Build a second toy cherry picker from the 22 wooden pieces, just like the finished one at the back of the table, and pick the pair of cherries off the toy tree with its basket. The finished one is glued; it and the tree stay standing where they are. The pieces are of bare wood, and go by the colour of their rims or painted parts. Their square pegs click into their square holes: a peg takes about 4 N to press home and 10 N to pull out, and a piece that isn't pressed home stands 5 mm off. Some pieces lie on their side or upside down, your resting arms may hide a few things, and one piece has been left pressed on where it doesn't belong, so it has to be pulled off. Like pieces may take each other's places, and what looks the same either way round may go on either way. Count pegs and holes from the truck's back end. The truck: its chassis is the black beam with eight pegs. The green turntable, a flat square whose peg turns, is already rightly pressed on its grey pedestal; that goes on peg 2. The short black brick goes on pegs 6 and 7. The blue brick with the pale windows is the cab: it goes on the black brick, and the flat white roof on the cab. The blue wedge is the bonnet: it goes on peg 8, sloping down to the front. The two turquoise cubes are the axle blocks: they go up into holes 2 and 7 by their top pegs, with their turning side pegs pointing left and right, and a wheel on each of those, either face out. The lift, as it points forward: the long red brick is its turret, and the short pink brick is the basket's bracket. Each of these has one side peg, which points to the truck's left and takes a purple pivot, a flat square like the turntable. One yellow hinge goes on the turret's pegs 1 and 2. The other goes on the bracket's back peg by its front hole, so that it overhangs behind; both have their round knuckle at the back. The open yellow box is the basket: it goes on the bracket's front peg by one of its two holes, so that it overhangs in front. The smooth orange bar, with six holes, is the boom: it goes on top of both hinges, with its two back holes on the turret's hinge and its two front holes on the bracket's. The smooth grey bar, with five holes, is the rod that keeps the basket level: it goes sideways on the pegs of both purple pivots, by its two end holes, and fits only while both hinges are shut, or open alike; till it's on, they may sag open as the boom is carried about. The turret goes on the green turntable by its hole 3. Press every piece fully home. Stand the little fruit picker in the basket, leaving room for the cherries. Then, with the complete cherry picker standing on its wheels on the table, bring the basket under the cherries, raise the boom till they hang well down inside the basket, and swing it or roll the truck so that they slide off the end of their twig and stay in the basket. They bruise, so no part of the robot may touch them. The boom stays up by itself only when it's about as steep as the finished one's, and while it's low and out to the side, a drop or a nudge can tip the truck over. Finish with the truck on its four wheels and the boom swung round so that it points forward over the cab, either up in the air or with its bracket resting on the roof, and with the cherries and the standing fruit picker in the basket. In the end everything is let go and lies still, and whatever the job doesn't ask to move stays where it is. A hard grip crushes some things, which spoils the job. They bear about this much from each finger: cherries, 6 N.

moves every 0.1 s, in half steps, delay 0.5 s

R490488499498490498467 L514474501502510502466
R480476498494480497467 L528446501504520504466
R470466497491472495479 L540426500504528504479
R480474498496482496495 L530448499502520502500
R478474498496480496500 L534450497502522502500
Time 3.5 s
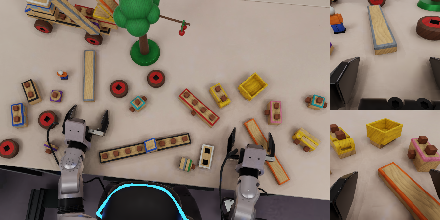C575 R559720299519525595598488484086e537704211 L447725316517526595598503482086e443710228

R474470497494474497500 L538444496502526504500
R474466497491472495500 L538440496504528504500
R467468495491468495500 L543458488500532504500
R463468494489464495500 L548474479498538504500
R457472496489458493500 L554486473499542508500
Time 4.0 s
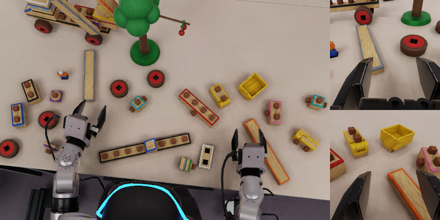C575 R554716299505528596599484499053e542702211 L453714316530524592594507468053e438708230

R455480496489458493500 L559494470499544508500
R457490496489458493500 L557498464497544508500
R457494494489458493500 L552498459495544509500
R457498494487458493500 L547500451491544509500
R457500494487458491500 L543500447489544509500
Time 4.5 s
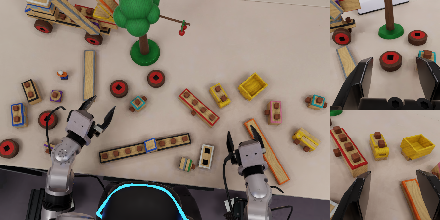C575 R546710297481536591594480527053e550698212 L463705313552525582582511444053e433706234

R459500496487458491500 L539504444487542511500
R459502494487458493500 L534510440485542512500
R459502494487458493500 L528524435483540512500
R459502494487458493500 L523534433481540512500
R463500496487460493500 L530546441483534512500
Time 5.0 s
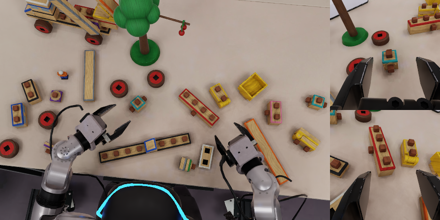C575 R535709296455546577578478559053e559692217 L474705304574532559558514420053e428703236

R467502495487464493500 L537554452485530512500
R478502496489474495500 L533548469489520509500
R474502497489472493500 L518530484493510507500
R470500497489466493500 L506514495
R466502497489460491500 L498504502
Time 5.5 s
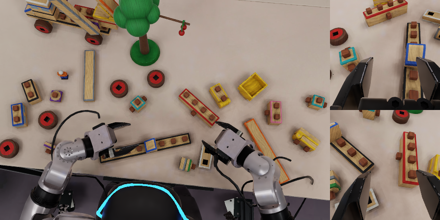C575 R525709294436556553552481583053e564687226 L482710290585544529529506405053e424699238

R467508495487460489500 L496502504
R467518495487460487500 L497500506
R468526497487460487500 L497500506
R466536497487458489500 L496500504
R470538499489460489500 L496500504
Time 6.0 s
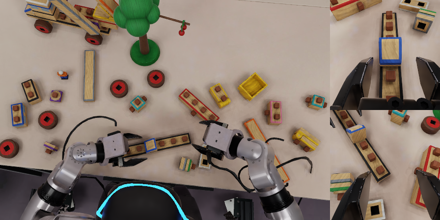C575 R517709292427561529527487595053e565685237 L486716285585549518519502402053e425700239

R482528502493474491500 L496500502
R488524503497484492500
R488518505500490496500
R483514508500492498500e490492521
R487510509502494496500e494488521
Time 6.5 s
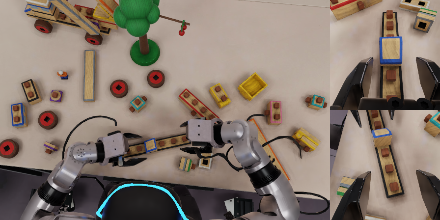C575 R507714290426567497493496600053e562684249 L486716286585549518520502402053e425700239

R489508509502496498500
R487504507500496500500
R487502511502496502500
R489502513504496500500
R491502513504496500500
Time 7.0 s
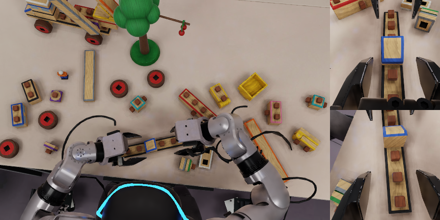C575 R504720288431571487481500598053e558686254 L486716286585549519520503402053e425699239

R495498515
R500494516e501488510
R504492516e503486508
R504490516
R499488514
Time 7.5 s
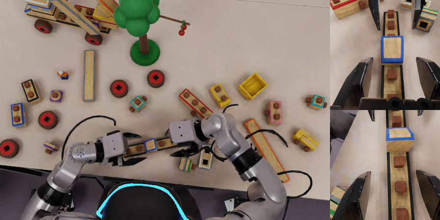C575 R501723287431570482477502597053e557686256 L486716286585549519520503402053e425699239

R500486516
R499488514
R501492510
R501496506
hold
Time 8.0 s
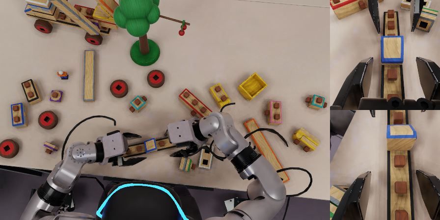C575 R501724287432571481475502597053e556685257 L486716286585549519520503402053e425699239

hold
hold
hold
R494508499500502498500
R488514497
